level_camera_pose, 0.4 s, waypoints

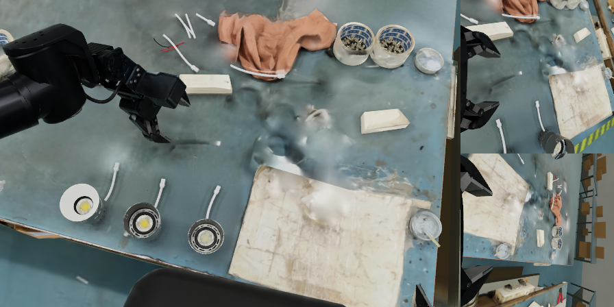R 361 658 51, -5 57 82, 100 0 6, 107. L -94 737 366, 50 86 -10, -43 15 -89, 78. Camera 847, 2 93 37, 100 -2 0
R590665263495557582600500506107 L476684342550586490457515411078

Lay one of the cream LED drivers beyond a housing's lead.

L489688380550584522500526403077
